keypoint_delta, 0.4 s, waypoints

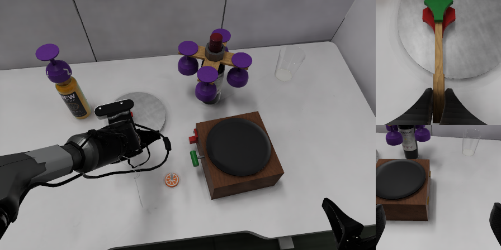R 273 451 130, -24 44 87, 97 1 26, 98. L -143 628 323, -11 89 43, 96 -2 29, 11. Camera 694, 0 86 51, 100 0 0

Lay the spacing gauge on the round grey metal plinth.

L537507512461490509484488510
